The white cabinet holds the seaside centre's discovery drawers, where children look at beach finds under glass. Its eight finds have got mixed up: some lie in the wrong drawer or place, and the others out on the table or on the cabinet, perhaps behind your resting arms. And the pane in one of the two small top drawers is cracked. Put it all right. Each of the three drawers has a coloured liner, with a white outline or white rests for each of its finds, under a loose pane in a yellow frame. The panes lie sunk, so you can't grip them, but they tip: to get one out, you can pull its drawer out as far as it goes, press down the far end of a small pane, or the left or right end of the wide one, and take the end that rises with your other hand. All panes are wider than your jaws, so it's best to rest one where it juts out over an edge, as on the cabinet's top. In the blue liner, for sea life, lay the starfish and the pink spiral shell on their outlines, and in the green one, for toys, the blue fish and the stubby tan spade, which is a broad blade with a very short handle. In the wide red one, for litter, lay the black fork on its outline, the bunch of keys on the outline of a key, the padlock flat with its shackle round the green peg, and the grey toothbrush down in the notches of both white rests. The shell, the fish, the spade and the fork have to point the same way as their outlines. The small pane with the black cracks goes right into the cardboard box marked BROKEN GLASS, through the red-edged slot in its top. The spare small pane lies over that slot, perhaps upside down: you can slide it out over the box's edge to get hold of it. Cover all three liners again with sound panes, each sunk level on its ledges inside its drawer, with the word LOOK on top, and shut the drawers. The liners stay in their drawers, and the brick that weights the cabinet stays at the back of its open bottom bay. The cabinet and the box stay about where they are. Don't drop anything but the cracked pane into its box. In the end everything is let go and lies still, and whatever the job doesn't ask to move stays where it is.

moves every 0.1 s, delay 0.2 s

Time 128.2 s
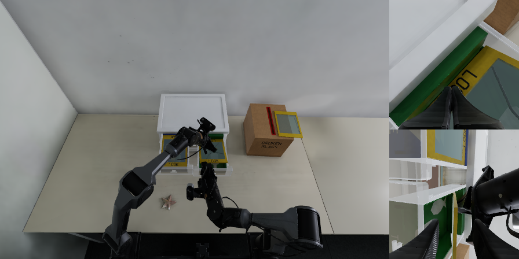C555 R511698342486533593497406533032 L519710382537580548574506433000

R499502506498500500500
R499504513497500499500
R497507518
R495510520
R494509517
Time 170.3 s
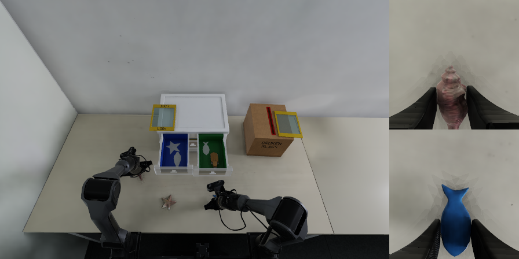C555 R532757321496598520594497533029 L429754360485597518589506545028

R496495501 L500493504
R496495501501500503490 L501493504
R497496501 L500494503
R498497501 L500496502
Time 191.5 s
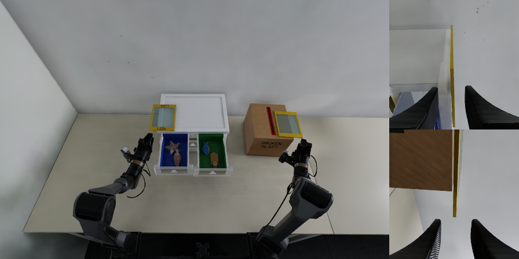C555 R634714382539507592499400508028 L449702381527508596502400508025

L501499509
L501498517
L502497525
L502497528
L502499525
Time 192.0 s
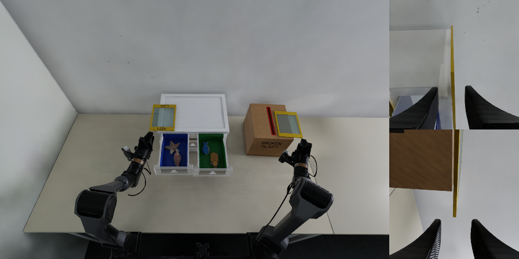C555 R634714382539507592499400508028 L450702385527508596503400507025

L501500521
L501500513
L500500507
L500500503
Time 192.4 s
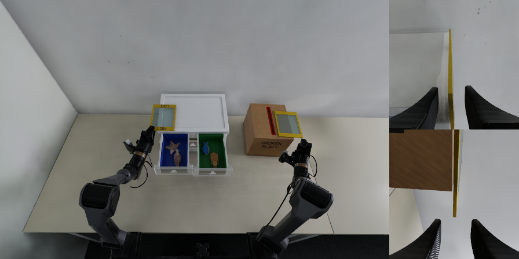C555 R634714382539507592499400508028 L450702392527508596503400507025

hold
hold
hold
hold
hold
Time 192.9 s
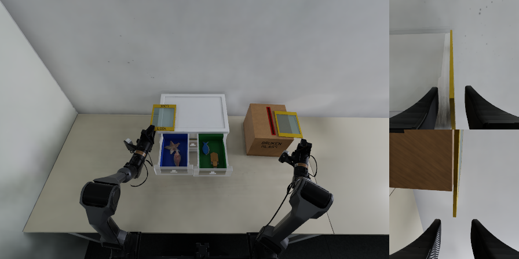C555 R634714382539507592499400508028 L450702393527508596503400508025

hold
hold
hold
L500499500501500500474
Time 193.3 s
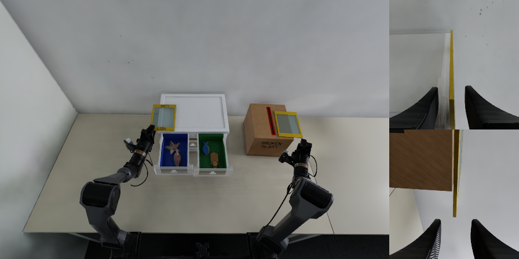C555 R634714382539507592499400508028 L450702393527509596503400508025

L500499500501500500474
L500499500501500500490
hold
hold
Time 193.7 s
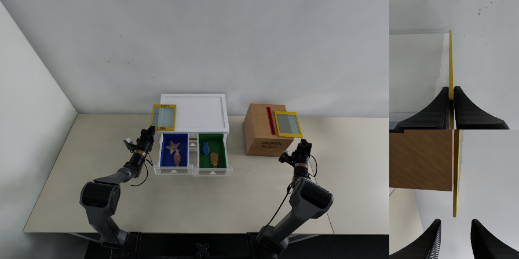C555 R634714382539507592499400508028 L450702393527508596502400508004

hold
L500493499
L500484499
L500480499
L499477499
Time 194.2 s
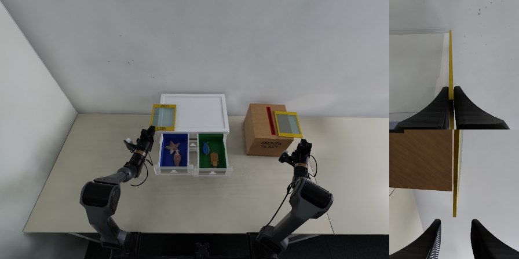C555 R634714382539507592499400508028 L450701393527509596503400508004

L500480499
L500482499503500499496
L500483499504500499496
L500483499504500499496
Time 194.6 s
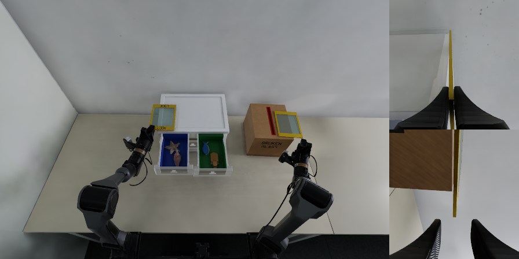C555 R634714382539507592499400508028 L450700393526512596504401511004

L500483499504500499496
L500484499504500499496
L500485500504500498496
L500488500504500499496
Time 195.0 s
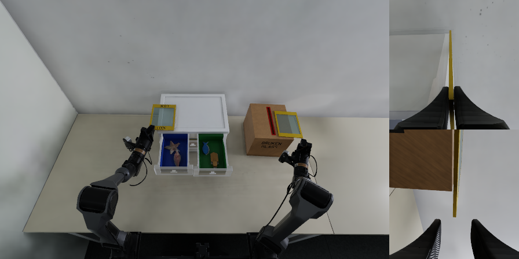C555 R634714382539507592499400508028 L450699393526512596504401511004

L500492500
L501495500
L501497500
hold
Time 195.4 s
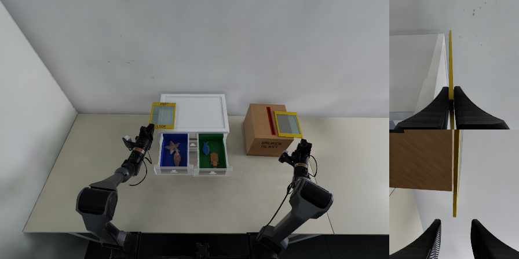C555 R634714382539507592499400508028 L450697393526509596504400509004

hold
hold
hold
hold
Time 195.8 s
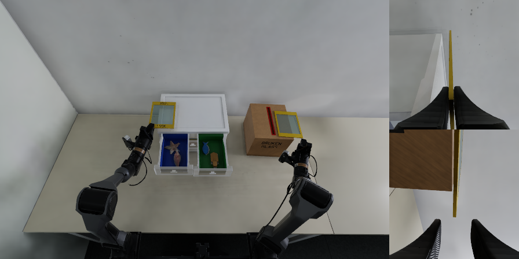C555 R634714382539507592499400508028 L450696393527508596504400508004

L503487496503499498496
L505474492507498497496
L507455484512495495496
L509444476516494493496
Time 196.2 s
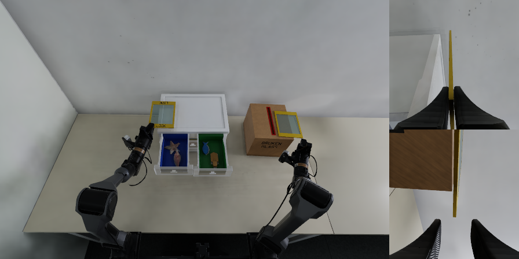C555 R634714382539507592499400508028 L450693392526505597503400505004

L512453461513494492496
L515466448510496492496
L518487439504499494496
L520500436500502495496
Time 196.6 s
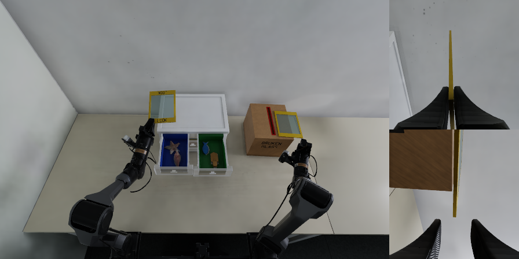C555 R634714382539507592499400508028 L455674381520485597494401486004

L520513437496504496496
L521521437494506498496
L517539447489505503496
L514554457485503508496
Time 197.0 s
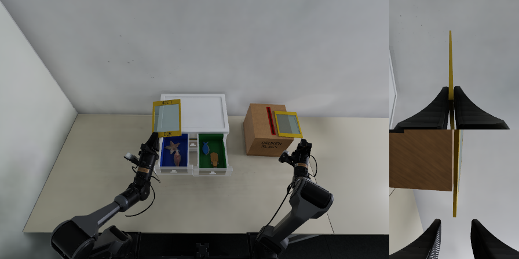C555 R634714382539507592499400508028 L463673359523483596487402486004

L510561472482501511496
L507561482481499513496
L504546493479499506496
L502533501478499500496
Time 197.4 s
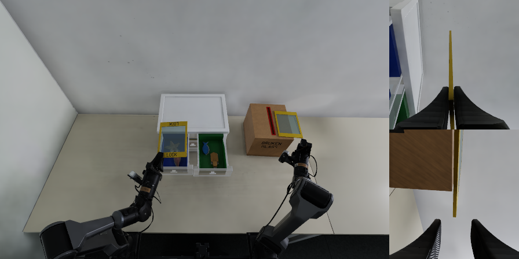C555 R634714382539507592499400508028 L466688347526501597494400502004

L505524503479501497496
L507515502483502495496
L506510501489502497496
L505508500494502499496
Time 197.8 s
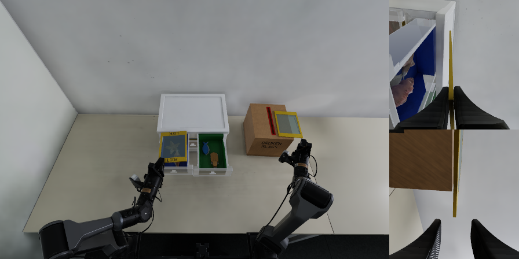C555 R634714382539507592499400508028 L467695347524520595491403523004

L504507500497502501496
L504506500498502502496
L504505500498502502496
L504505499498502502496
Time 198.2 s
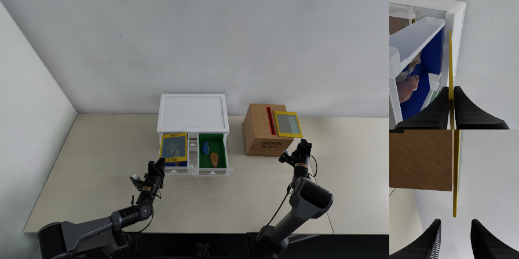C555 R634714382539507592499400508028 L467695348524523594489404526004

L504505499
L503504500
L502503500
L501502500
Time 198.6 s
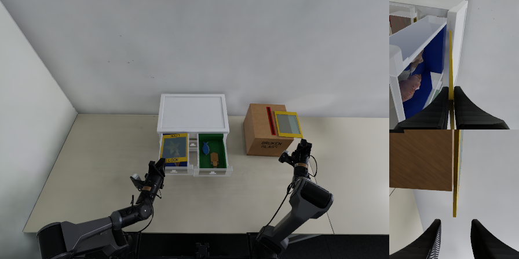C555 R634714382539507592499400508028 L467696348525524594490404528004

hold
hold
L500502502500500500496
L500503503499500499496
L500507502
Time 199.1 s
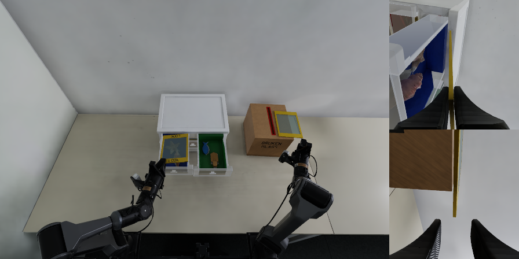C555 R634714382539507592499400508028 L467696348525525593490405528004

L501511501
L500513500
L499514500
L493509500
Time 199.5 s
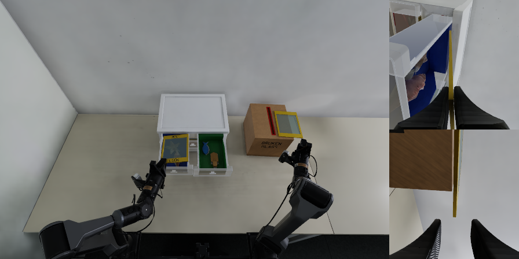C555 R634714382539507592499400508028 L468699348526526593489405530004

L489504500
L490501499
L494500498
L496500499501501501496
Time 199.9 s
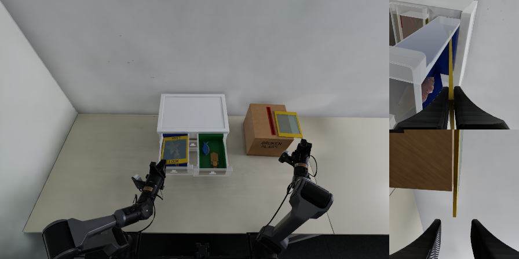C555 R634714382539507592499400508028 L467702349526526593490405530004

L497500500501501503496
L497501500501501505496
L497501500501501506496
L497501501501502507496
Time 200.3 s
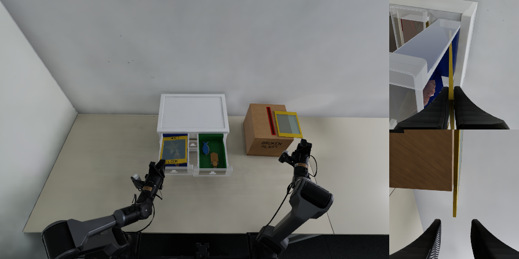C555 R634714382539507592499400508028 L466702349526527593492405530004

L497502502501502508496
L499503503502502506496
L500503504502501503496
L500503503
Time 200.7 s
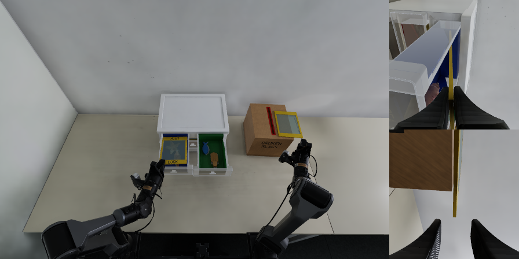C555 R634714382539507592499400508028 L466703350525528592500404529004

L499502502
L498501500
L498501500
L498500500
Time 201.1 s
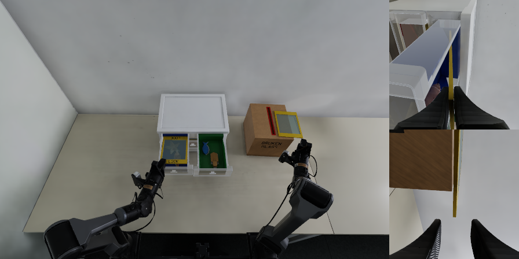C555 R634714382539507592499400508028 L467703351526528592501404528004

L498500499
L498500499
L498500500
hold
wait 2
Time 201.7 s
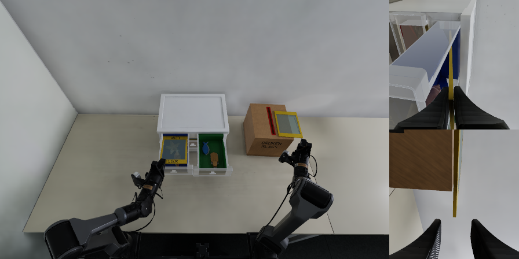C555 R634714382539507592499400508028 L466703351526528593501404528004

L499500500500500500514
L500500500500500500509
L500501500500500500505
L500502499
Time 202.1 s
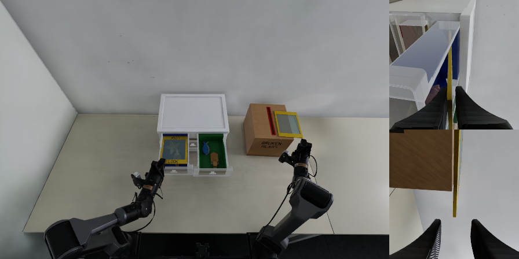C555 R634714382539507592499400508028 L466703351525527593501404527014

L500502499
L500503499
L500503499
L501501492
L502500484
L500497476
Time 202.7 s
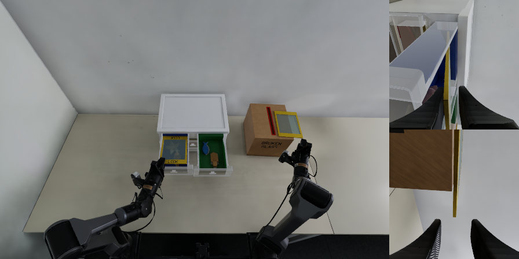C555 R634714382539507592499400508028 L466703351525526593501404527013

L497495473
L496495477
L495496481
L496499489
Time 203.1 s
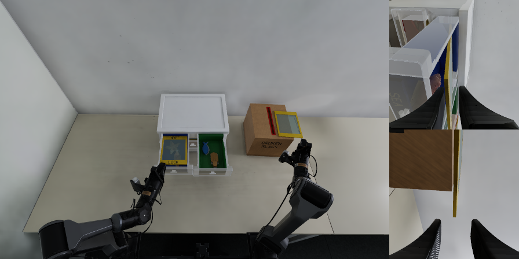C555 R634714382539507592499400508028 L467701343526526593501404527013

L497501494
L499501497
L500501498
hold
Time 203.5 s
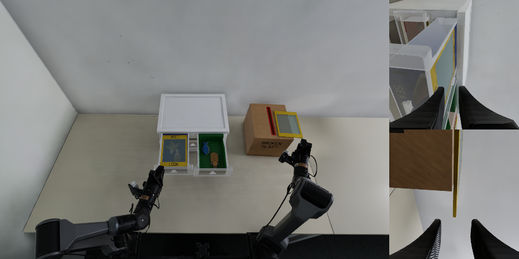C555 R634714382539507592499400508028 L466701340525526593501404527013

hold
L502501498502508499500
L504500497505515498500
L511505494503525507500
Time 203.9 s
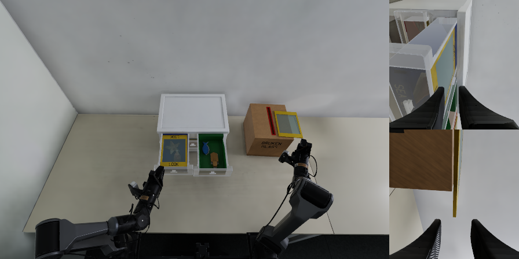C555 R634714382539507592499400508028 L465701340526526593501404526013

L519505492501530513500
L516509491498524516500
L511516492496520525495
L506517495496517534495
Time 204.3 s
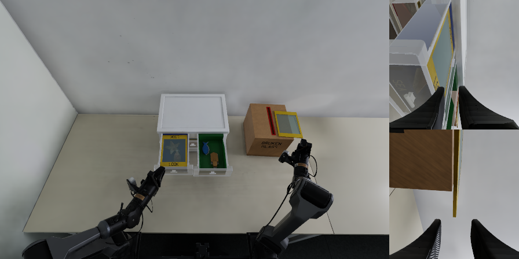C555 R634714382539507592499400508028 L468702339548526584516403521013

L504515498496517540500
L503515498497517543500
L501516499498516544500
L498517500498515545500
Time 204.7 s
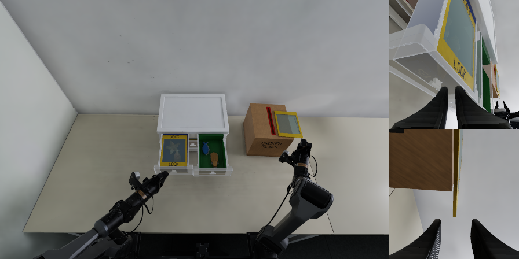C555 R634714382539507592499400508028 L471706337550549572555418518007

L496517502502512545500
L494516503506511545500
L494512505514510542500
L494509507519510541500
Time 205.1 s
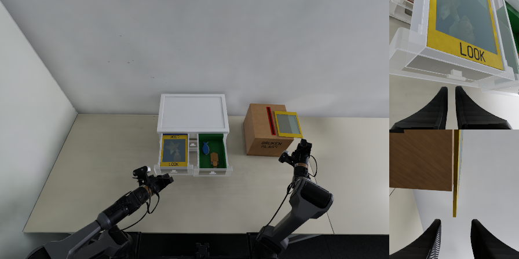C555 R634714382539507592499400508028 L472711335533568566589455502007

L495506511521508534493
L494504513522507529493
L493503520515503518500
L492501528509499510500
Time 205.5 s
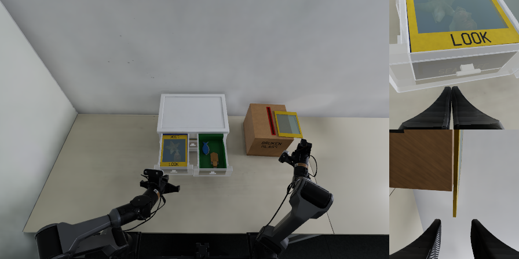C555 R634714382539507592499400508028 L473715337516563576598496482000

L493500535504497504500
L495499540
L498497546
L498496550
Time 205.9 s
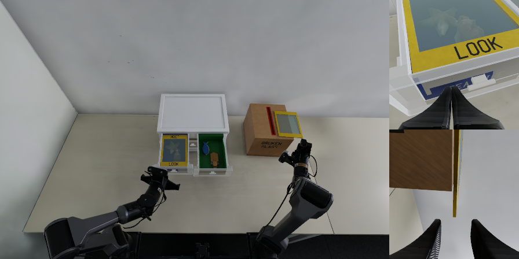C555 R634714382539507592499400508028 L471717345512559580598505481000

L497496552
L497496553
L497496553
L497497553
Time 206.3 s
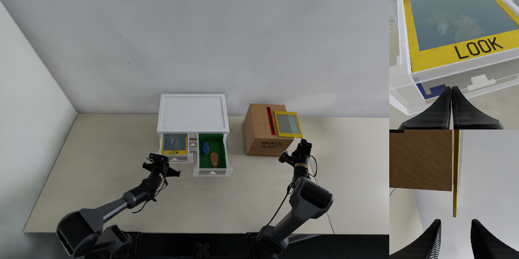C555 R634714382539507592499400508028 L471717360512559580598504482000

L497497553
L496497553
L496496544
L496497536
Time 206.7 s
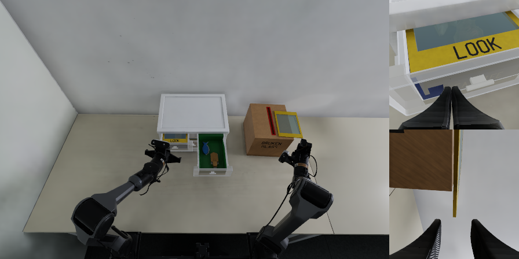C555 R634714382539507592499400508028 L471717377512559580598505481000

L495498526
L495498521
L495498514
L495498510
